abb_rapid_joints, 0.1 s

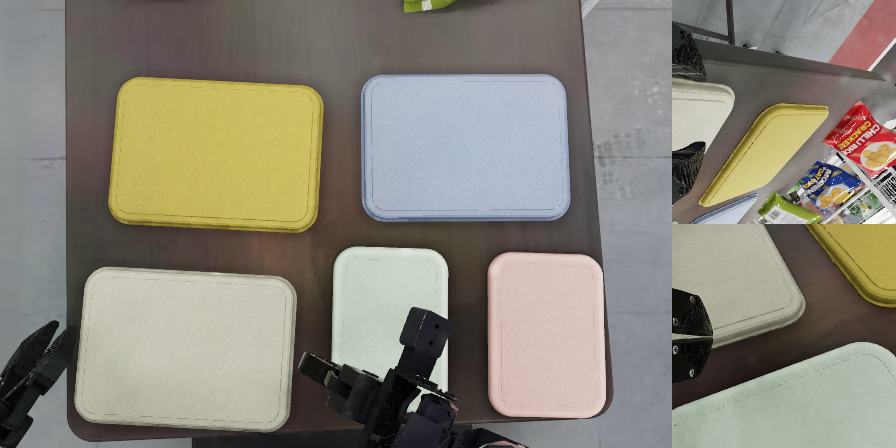R joints 25 -4 14 -104 -71 47 -32, 211 26 -109, 26 51 -82, -37 -73 -57, 2. L joints 24 19 20 -66 42 12 -55, 269 362 -106, 80 -45 -39, -6 -71 70, 54. Camera 300 -8 851, 10 -1 -99, -4 -100 1
T_ROB_R: MoveAbsJ [25.0,-3.7,13.9,-103.6,-71.2,47.0,-32.0], vmax, fine, tool0;
T_ROB_R: g_MoveTo 2.3;
T_ROB_L: MoveAbsJ [24.3,19.0,19.7,-65.9,41.7,12.4,-55.3], vmax, fine, tool0;
T_ROB_L: g_MoveTo 53.8;

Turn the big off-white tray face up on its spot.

T_ROB_R: g_MoveTo 2.2;
T_ROB_L: MoveAbsJ [24.0,19.1,19.6,-65.5,41.6,12.2,-55.5], vmax, fine, tool0;
T_ROB_L: g_MoveTo 54.0;
